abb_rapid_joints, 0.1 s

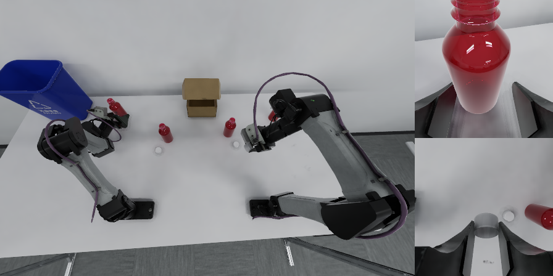R joints 12 82 80 -88 -41 -99, 211 -179 220, -14 64 -76, 94 32 10, 30. L joints 30 137 54 81 44 -1, 489 460 35, 97 -23 -2, -23 -97 4, 73. Camera -1 1 728, 44 -3 -90, -1 -100 3
T_ROB_R: MoveAbsJ [12.1,81.6,79.6,-88.1,-40.7,-99.2], vmax, fine, tool0;
T_ROB_R: g_MoveTo 30.3;
T_ROB_L: MoveAbsJ [30.4,137.3,54.3,81.5,44.2,-1.2], vmax, fine, tool0;
T_ROB_L: g_MoveTo 72.7;

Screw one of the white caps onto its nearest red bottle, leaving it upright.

T_ROB_R: MoveAbsJ [12.1,81.6,79.6,-88.0,-40.7,-99.2], vmax, fine, tool0;
T_ROB_R: g_MoveTo 25.5;
T_ROB_L: MoveAbsJ [29.3,139.2,58.0,82.0,42.0,-1.8], vmax, fine, tool0;
T_ROB_L: g_MoveTo 72.3;
